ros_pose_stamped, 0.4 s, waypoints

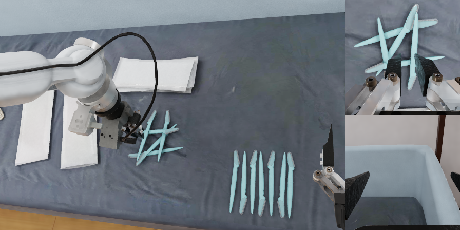R 373 -273 373, 100 3 3, 3 -100 -3, 97. L 473 200 71, 0 -1 -100, 12 99 -1, 17. Camera 149 -199 858, 41 34 -84, 16 -94 -30
right_pose: {position: {x: 0.3728, y: -0.2729, z: 0.3733}, orientation: {x: -0.697, y: 0.003, z: -0.717, w: 0.021}}
right_gripper: {position: 0.0974}
left_pose: {position: {x: 0.4731, y: 0.2001, z: 0.0709}, orientation: {x: -0.058, y: -0.998, z: 0.006, w: 0.000}}
left_gripper: {position: 0.0170}

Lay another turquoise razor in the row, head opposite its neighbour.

left_pose: {position: {x: 0.4795, y: 0.2120, z: 0.0673}, orientation: {x: -0.057, y: -0.998, z: 0.002, w: 0.001}}
left_gripper: {position: 0.0169}
